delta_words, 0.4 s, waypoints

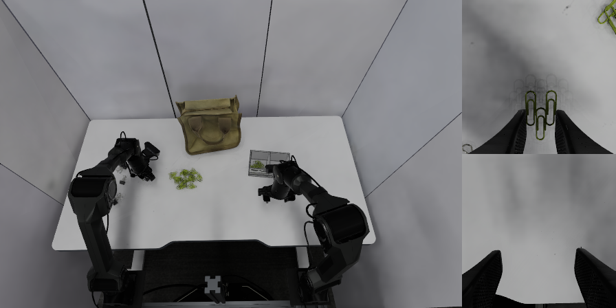R 164 941 368, 0 100 0, 100 0 1, 60. L -346 993 487, 0 100 -2, 77 -1 -64, 22. Camera 1030, 0 86 51, 100 0 0

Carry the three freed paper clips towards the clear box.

R right 0 open 1 L right 127 up 14 near 81 ccw 17 close 1
